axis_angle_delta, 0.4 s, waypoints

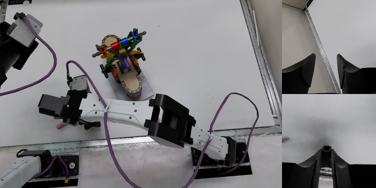R 171 155 46, 39 7 -92, 17 -98 0, 17. L 346 333 255, 82 6 -57, -37 -69 -62, 44. Camera -30 -28 804, 33 -1 -94, -7 -100 -1

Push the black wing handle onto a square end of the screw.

right position: -0.3 -1.7 3.1; rotation: 0.74 -0.27 -0.62 3.0; gripper: 0.0
left position: 0.0 -1.7 0.6; rotation: -0.90 -0.42 -0.06 6.9; gripper: 4.4
